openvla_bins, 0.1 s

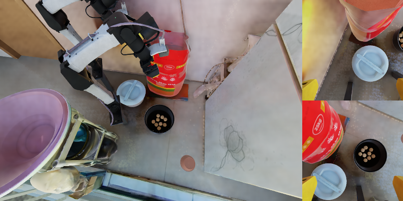R 14 -170 592, 47 32 82, 21 86 -46, 94. L -168 -395 695, 45 29 84, 25 87 -43, 94. Camera 1050, -5 -44 -90

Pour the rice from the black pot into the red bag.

133 137 134 127 123 128 255 127 135 137 125 123 124 255
